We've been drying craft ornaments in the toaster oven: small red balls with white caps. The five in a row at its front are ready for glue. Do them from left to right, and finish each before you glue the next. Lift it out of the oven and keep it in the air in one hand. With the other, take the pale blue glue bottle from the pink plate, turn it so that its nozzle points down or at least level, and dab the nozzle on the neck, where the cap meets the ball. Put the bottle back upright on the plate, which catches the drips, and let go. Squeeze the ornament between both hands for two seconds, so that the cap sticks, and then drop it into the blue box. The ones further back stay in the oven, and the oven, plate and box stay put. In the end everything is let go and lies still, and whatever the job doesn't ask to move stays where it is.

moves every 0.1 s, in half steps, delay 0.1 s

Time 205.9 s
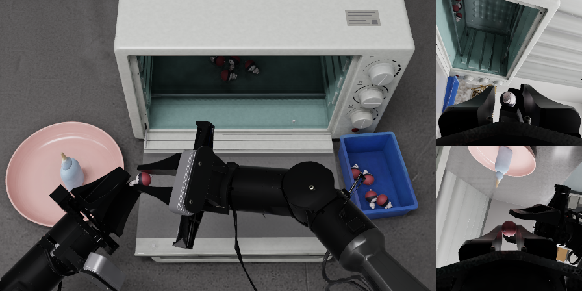C561 R479672329409533525483526405020 L477674331566490575477403507033

L501496502502500499490
L502494499504500498490
L502494499504502500490
L501492497504502498490
L501492497504502498491
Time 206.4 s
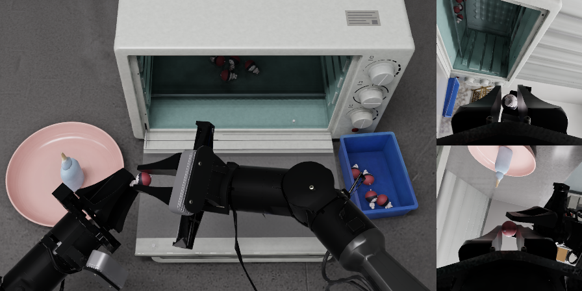C561 R479672329409533525483526405020 L477674331565490575477403507017

L503490497504502498493
L502488495504502498494
L501490497504502498495
L501490497504502498495
R495500498 L507486497504502498505
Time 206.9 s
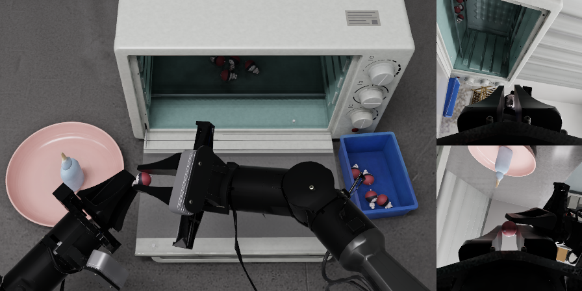C561 R479672329409533525483526405020 L477675331565490575477403507012

R490502497 L513486499
R490502497 L513486499
R492502497 L510486498
R491502495 L511486495506504498500
R491502495 L510486494506504498500
